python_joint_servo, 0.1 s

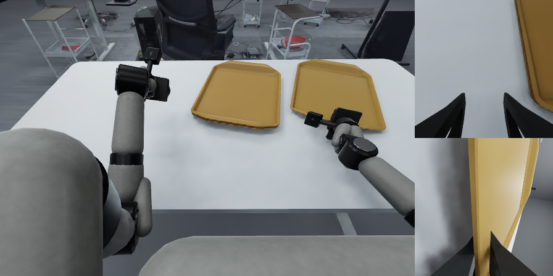R joints 4 47 -7 -115 -47 38 -21, 598 -380 20, 85 -32 -43, 39 -17 90, 8. L joints -9 7 5 -121 -15 74 -34, 644 212 111, 77 -19 -61, -24 -97 0, 39. Torso joints 480. Base. Camera 65 61 490, 69 1 -72, 0 -100 -1
right.servo_j([0.075, 0.819, -0.130, -2.005, -0.828, 0.655, -0.368])
right.gripper.move(0.008)
left.servo_j([-0.161, 0.122, 0.079, -2.117, -0.257, 1.291, -0.590])
left.gripper.move(0.039)
torso.move(0.480)
base.move(0.000, 0.000, 0.000)

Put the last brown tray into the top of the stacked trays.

right.servo_j([0.075, 0.853, -0.114, -2.069, -0.815, 0.687, -0.422])
right.gripper.move(0.000)
left.gripper.move(0.040)
